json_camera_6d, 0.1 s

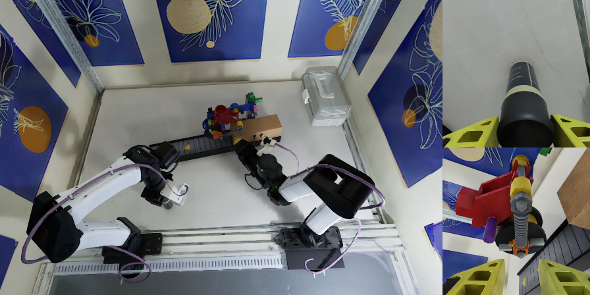R 63 -15 933, -49 -67 56, 37 42 83, 25. L -202 164 893, 3 52 85, -33 81 -48, 37. Camera 941, -3 -53 -85
{"right": {"position": [0.063, -0.015, 0.933], "rotation": [0.792, -0.609, -0.043, 0.368, 0.419, 0.830], "gripper": 0.025}, "left": {"position": [-0.202, 0.164, 0.893], "rotation": [0.945, 0.265, -0.192, -0.326, 0.812, -0.485], "gripper": 0.037}}

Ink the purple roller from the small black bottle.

{"right": {"position": [0.063, -0.015, 0.933], "rotation": [0.791, -0.610, -0.043, 0.369, 0.420, 0.829], "gripper": 0.025}, "left": {"position": [-0.202, 0.158, 0.880], "rotation": [0.945, 0.263, -0.195, -0.326, 0.808, -0.491], "gripper": 0.026}}
